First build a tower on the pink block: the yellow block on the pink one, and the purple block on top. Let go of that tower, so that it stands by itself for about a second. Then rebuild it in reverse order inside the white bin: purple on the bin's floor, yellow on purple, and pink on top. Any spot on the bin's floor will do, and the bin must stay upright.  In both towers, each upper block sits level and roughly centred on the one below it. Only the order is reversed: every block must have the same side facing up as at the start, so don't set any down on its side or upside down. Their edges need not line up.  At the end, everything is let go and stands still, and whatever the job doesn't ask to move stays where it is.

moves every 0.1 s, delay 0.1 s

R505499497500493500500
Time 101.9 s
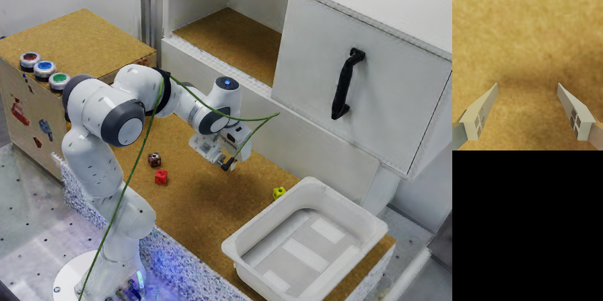C542 R524813588505599513570505429079e447699502

R510498493499485500500
R517497488499483500500
R519496488499483500500
R523495485499483500490
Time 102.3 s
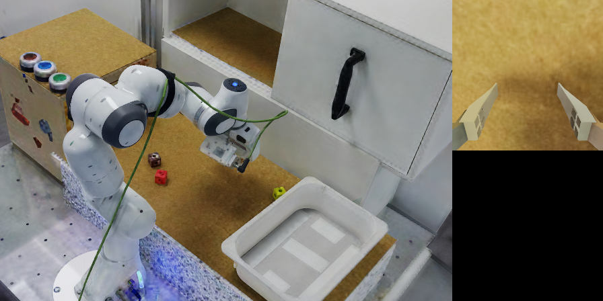C542 R531812583503599512586504449077e450699502

R526495483499483500490
R528495482499484500495
R527496482499484499500
R527495482500483499500
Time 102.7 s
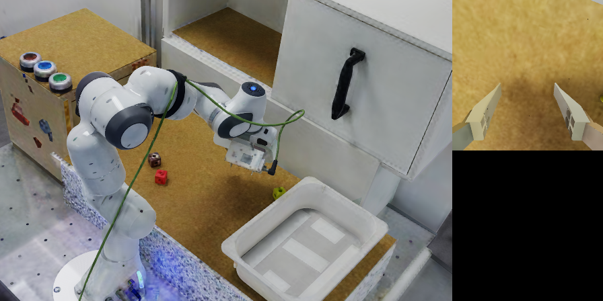C542 R542810576501599512596502472070e454699503

R527495481500483500500
R528496481499483500500
R528497483499483500500
R527498483500483500500
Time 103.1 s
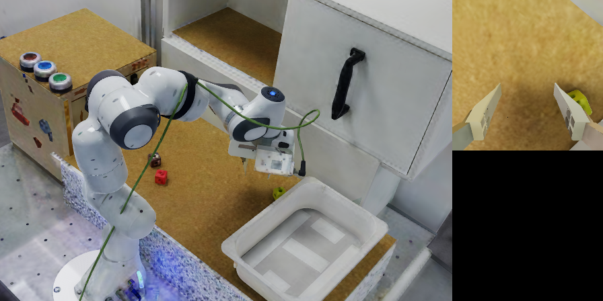C542 R552809569499599511600501495070e458699505

R525497483500485500500
R516498490500491500500
R512499494500493500500
R512500493500491500500
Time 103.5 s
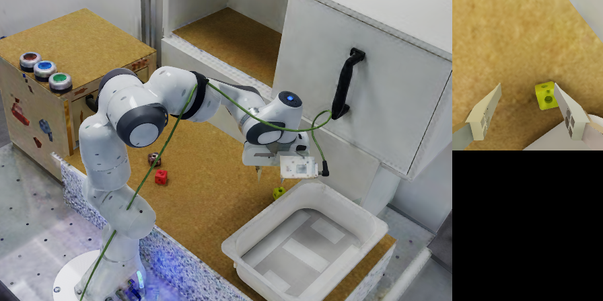C542 R560808564498599510599501512070e462700508

R515500490500492500500
R511500492500494500500
R506500498500496500500
R504501498501495500500
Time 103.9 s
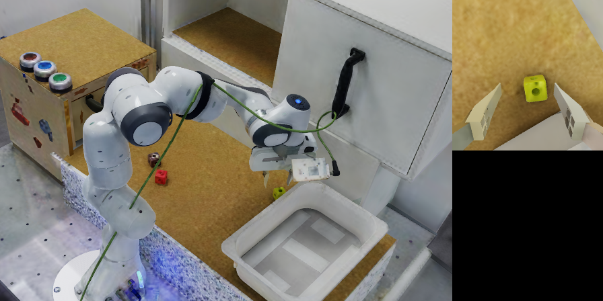C542 R565808560497600509598500522070e465700510

R505502497501494500500
R506503496500494500500
R507503497500494500500
R506503498500494500500
